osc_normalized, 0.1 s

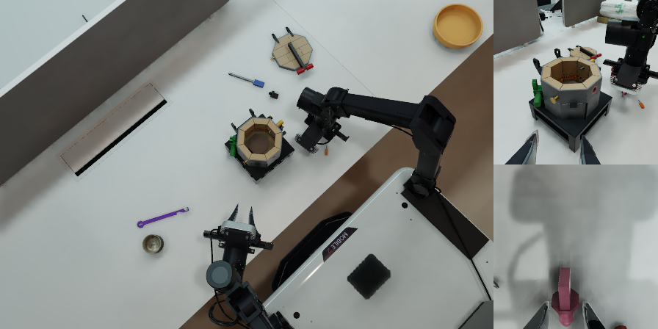R 331 -208 16, -1 0 -100, 99 11 -1, 28. L 291 154 223, 58 -79 -20, -81 -59 -2, 33. Camera 204 200 1200, 17 -13 -98, -69 -73 -2

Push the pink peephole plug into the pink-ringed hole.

[0.001, -0.004, 0.001, 0.002, 0.000, 0.005, 0.36, 0.000, 0.000, 0.000, 0.000, 0.000, 0.000, 0.24]
